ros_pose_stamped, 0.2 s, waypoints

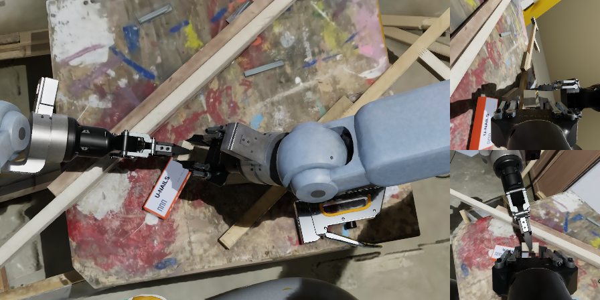R 401 -5 120, 43 49 -75, 79 -61 5, 33. L 406 3 118, -32 -86 -41, -31 -31 90, 41. Camera 115 28 1211, 24 -9 -97, -34 -94 0
right_pose: {position: {x: 0.4008, y: -0.0052, z: 0.1201}, orientation: {x: -0.837, y: -0.420, z: -0.325, w: 0.132}}
right_gripper: {position: 0.0331}
left_pose: {position: {x: 0.4058, y: 0.0029, z: 0.1182}, orientation: {x: 0.808, y: -0.222, z: -0.046, w: 0.543}}
left_gripper: {position: 0.0409}

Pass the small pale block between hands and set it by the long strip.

right_pose: {position: {x: 0.4005, y: -0.0048, z: 0.1205}, orientation: {x: -0.838, y: -0.417, z: -0.327, w: 0.128}}
right_gripper: {position: 0.0000}
left_pose: {position: {x: 0.4058, y: 0.0030, z: 0.1187}, orientation: {x: 0.808, y: -0.223, z: -0.046, w: 0.543}}
left_gripper: {position: 0.0489}
